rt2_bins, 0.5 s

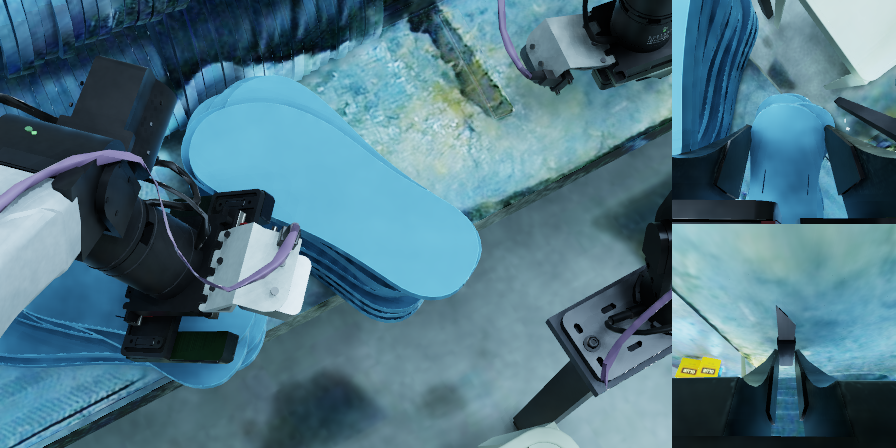R 216 -456 15, -2 -12 -99, 98 -17 0, 17. L 163 57 99, -36 -46 -81, -76 65 -4, 79. Camera -80 89 804, 34 -19 -92, -48 -88 1

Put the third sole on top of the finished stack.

0 128 128 128 128 128 128 222 128 129 128 128 128 128 78
